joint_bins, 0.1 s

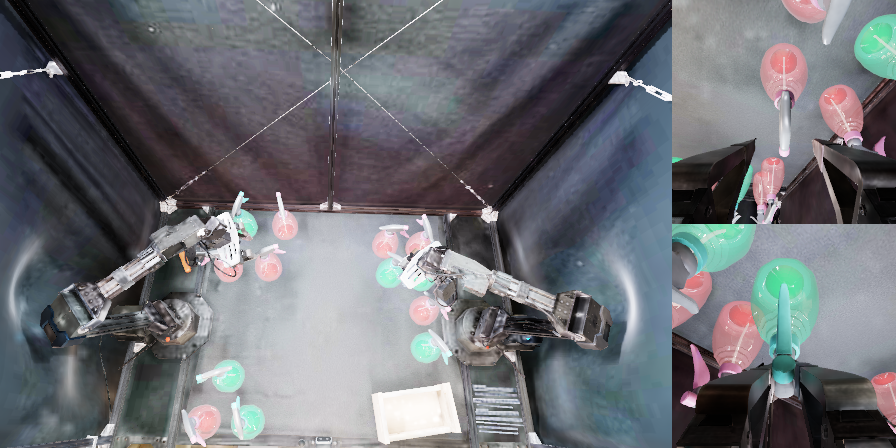R joints -26 -29 35 -8 60 -158, 154 -216 206, 29 29 -91, -71 71 0, 11. L joints 44 -27 30 -10 66 -153, 183 227 229, 14 -38 -92, 94 33 1, 50. Camera -229 8 1245, 44 -2 -90, 2 -100 3

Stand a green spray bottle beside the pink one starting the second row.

128 128 128 128 128 128 0 129 127 128 127 128 129 214
